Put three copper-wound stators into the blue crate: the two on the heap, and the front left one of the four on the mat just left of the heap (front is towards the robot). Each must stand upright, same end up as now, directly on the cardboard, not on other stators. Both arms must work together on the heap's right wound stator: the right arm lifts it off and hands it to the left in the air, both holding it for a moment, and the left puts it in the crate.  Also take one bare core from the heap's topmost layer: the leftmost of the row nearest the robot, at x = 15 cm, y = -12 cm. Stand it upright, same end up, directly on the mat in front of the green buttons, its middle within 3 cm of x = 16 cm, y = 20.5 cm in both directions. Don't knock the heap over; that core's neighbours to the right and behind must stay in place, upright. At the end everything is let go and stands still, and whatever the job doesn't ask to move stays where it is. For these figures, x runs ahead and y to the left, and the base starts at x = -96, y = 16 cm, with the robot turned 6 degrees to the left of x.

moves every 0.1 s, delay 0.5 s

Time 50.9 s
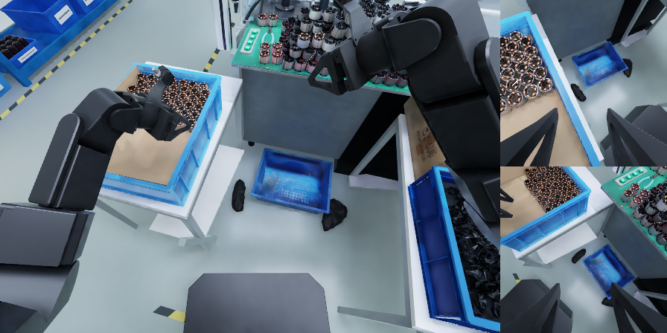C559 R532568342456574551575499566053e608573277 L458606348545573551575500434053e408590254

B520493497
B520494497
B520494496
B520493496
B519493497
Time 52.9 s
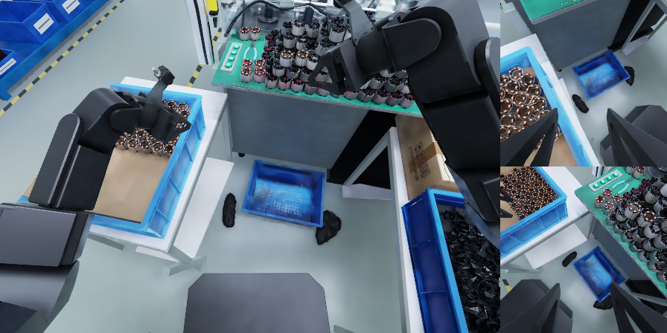C559 R529565341456574551575499566053e605571276 L455604347545573551576500435053e405588252

B520493496
B520493496
B519493496
B519493497
B519493497
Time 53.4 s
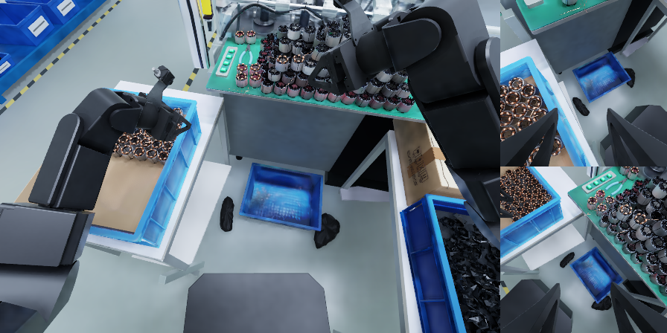C560 R535571340456574551575499566053e610577275 L460610346545573551575500434053e410594252

B519493497
B520493497
B520493496
B520493496
B520493496
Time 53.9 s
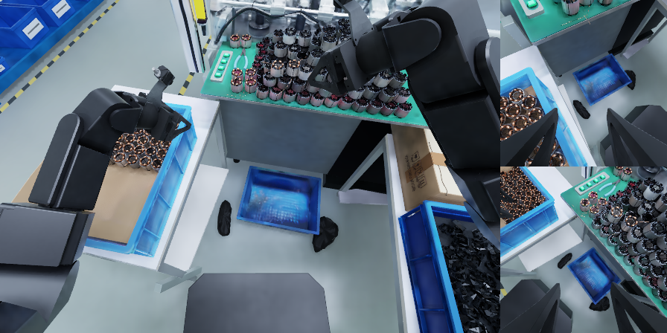C560 R533568342456574551575499566053e609573278 L459606348545573551576500435053e409590253

B520493496
B520493497
B519493497
B519494497
B519494497
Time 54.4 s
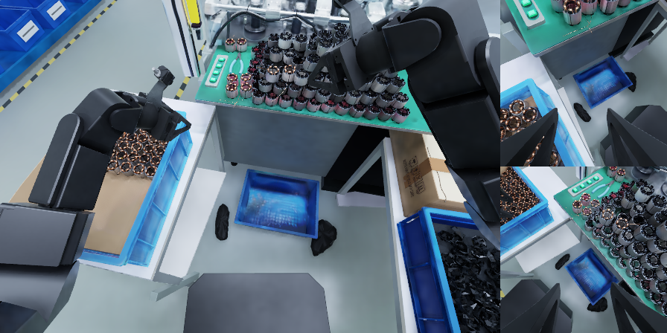C560 R531573342456574551575499566053e606579277 L457611349545573551575500434053e406596254

B519494496
B520493496
B520493496
B520493497
B520493497
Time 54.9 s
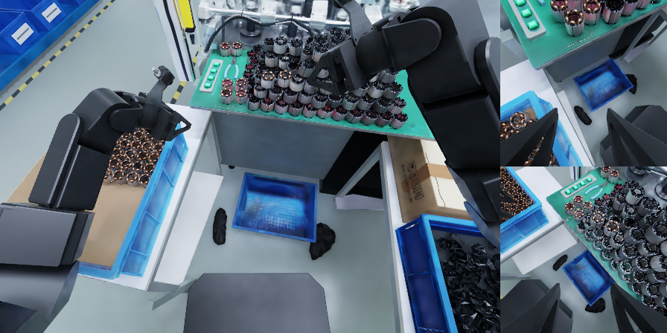C560 R532570338456574551575499566053e608576274 L458609344545573551576500435053e409593250

B520493496
B519493497
B519493497
B519493496
B519493496
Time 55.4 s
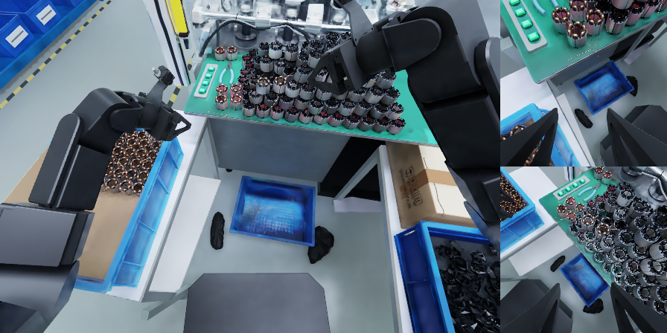C560 R534567341455574550574499567053e610573278 L459606347544573552576500435053e411590251

B520493497
B520494497
B520494497
B520494496
B520493496
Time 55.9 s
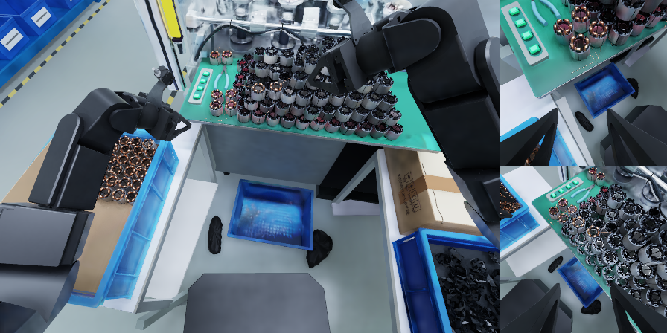C560 R532568339456574550575499567053e608573275 L457606345544573551576500435053e408591250

B520493496
B520493496
B519493497
B519493497
B514495498
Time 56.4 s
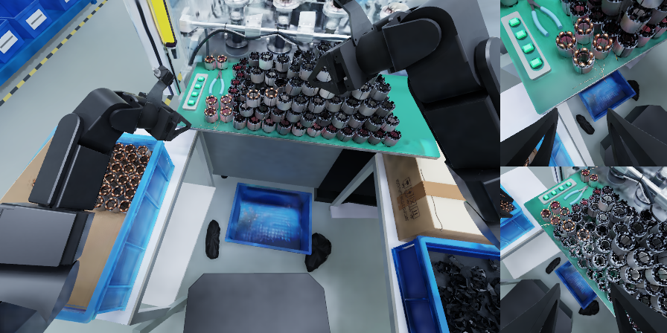C560 R531569340456574551575499566053e607574276 L457607346545573551576500435053e407591251

B510497499
B506498499
hold
hold
hold
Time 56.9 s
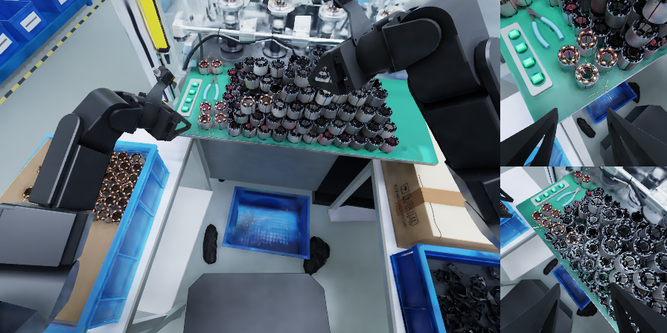C560 R535568342456574551575499566053e610574277 L460606348545573551575500434053e410591253

hold
L507507504
L514514507
L520519509
L518517510
L510511509
L506509508
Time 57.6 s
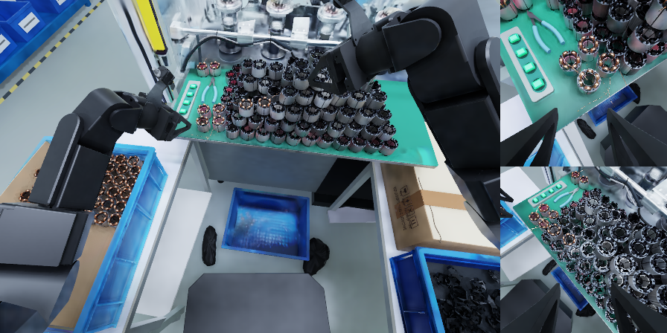C559 R532570340456574550575499567053e608576276 L457609346544573552576500435053e409593251

L505508508
L506508507
L505507506
L504506506
L503505506
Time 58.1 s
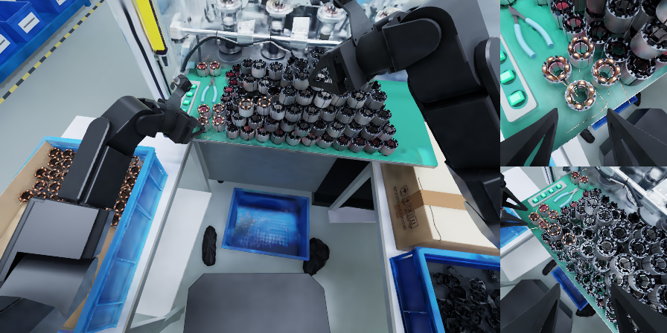C559 R532570340456574550575499567053e608576276 L464617349544573551576499435053e414595254

L504504505
L504504505
L503503505
L502501504
L501499502
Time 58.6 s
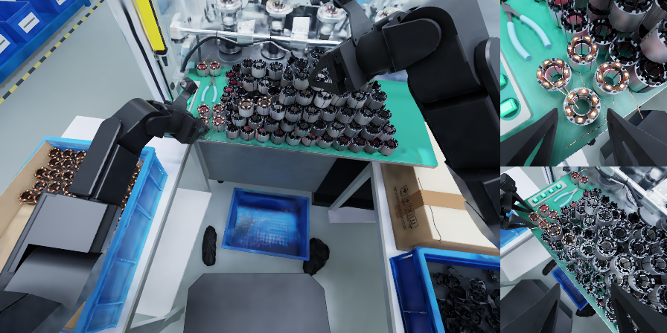C559 R532570340456574550575499567053e608576276 L466621352544574551576499435053e416596256

L501499502
L501499502
L501498502501501501460
L501498501501501501460
L500499501500500501462
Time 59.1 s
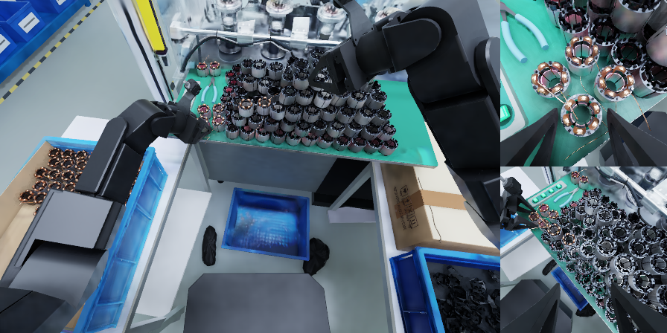C559 R532570340456574550575499567053e608576276 L467623353544574551576499435053e417596257

L499499501500500500465
L500499501500500500465
L499499501500500500465
hold
hold
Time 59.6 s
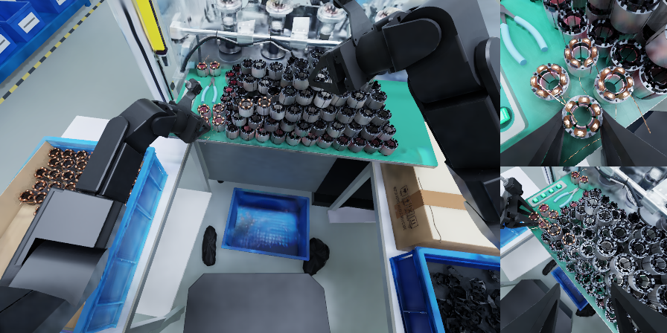C559 R532570340456574550575499567053e608576276 L467622353544574551576500435036e417595257

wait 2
R495504503499495497500 L496488495
R490509506498490495500 L492476491
R488513511496487493500e505472521 L483478484502498500490
R486517513494486492500e505466525 L471484479503496501490
R492518516496487488500 L464499470500496501490
R490519516495487490500 L466503470500496501490
R485520513494486491500e490472526 L467501473501496501490
R480517513495485492500e486467529 L469499473502497501490
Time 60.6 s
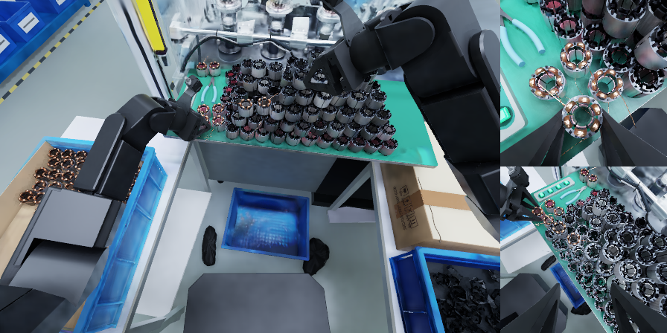C559 R528571340453576545566497575053e607573279 L468618352545574550575499434036e416595256

R483515514496485491500 L467499473501497501490
R483517514495486492500 L468500472501496501490
R480520512494485491500e471474528 L467500473501496502490
R480517513494485491500e469467529 L469500471501497502490
R485514516497487490500 L468499472501497501490
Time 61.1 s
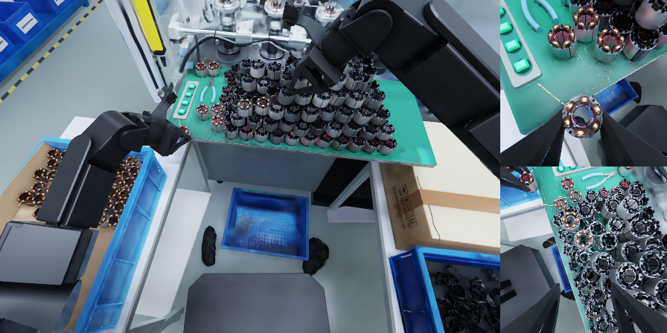C559 R522579345457586526542493591053e606559290 L455618340542574553579499439036e409596243

R484515514496488492500 L469499472501497501490
R485516508496490494500e468480518 L469499473501496502490
R488511508497494495500e473477515 L470499472500497502490
R496503507499496495500 L470499472500497502490
R495502503 L469499473501497502490
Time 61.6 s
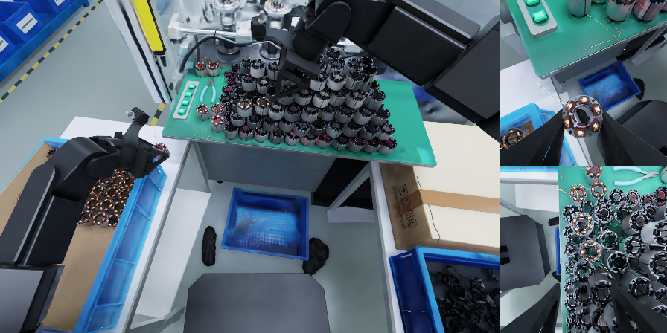C559 R514586350465593509512495599053e596545303 L442621328539574555583499444036e402593227

R495504499 L470498473501497501490
R495503498e495490503 L470499472500497502490
R494502498e495488503 L470498473500497502490
L471498473500498502490
R496500500 L470498474500498502490
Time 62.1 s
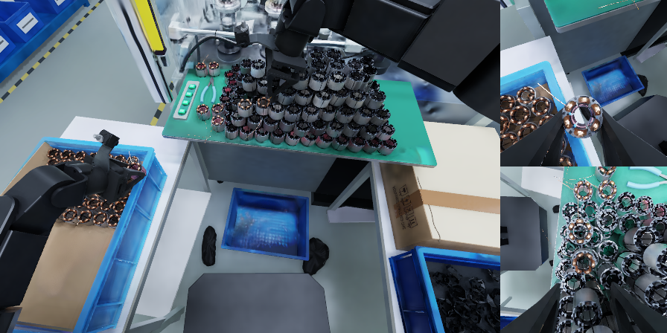C559 R511590354473596501498499600053e585536309 L429623315535574558586499449036e396588212

R495501499 L469499474500497502490
R497501498 L468500473500496502490
Re499490502 L468502472499496502490
Re499489502 L467505473499497502490
R503498501 L467507474499497502490
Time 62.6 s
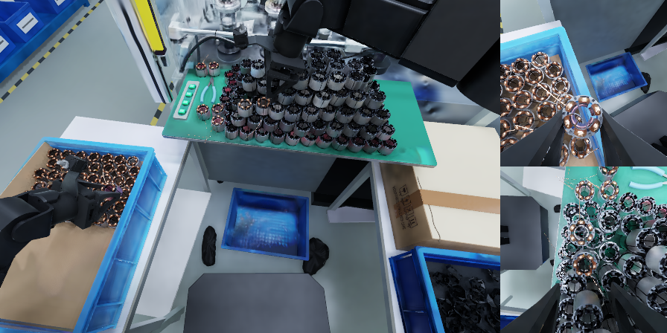C559 R510590353473596500497500600053e584533310 L417625302532573560589499454036e393581197

R501498501 L469514476498496503490
L472519479498497503490
L482513486
L486515490498498501490
L490516492
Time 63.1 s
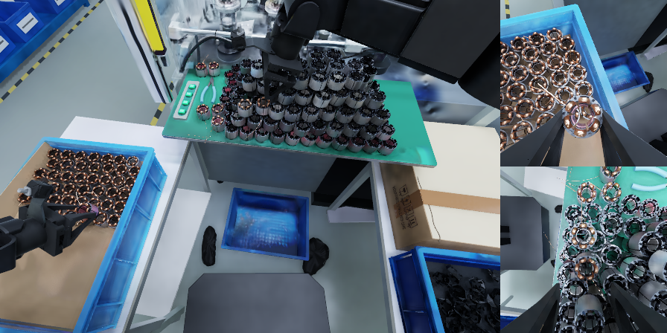C559 R509591353473596499497500600053e583532311 L406626290530572563591499458036e393574186

L492518493
Re500493501 L497516493
Re500493501 L499510496
R502499501 L500508498
L500508499
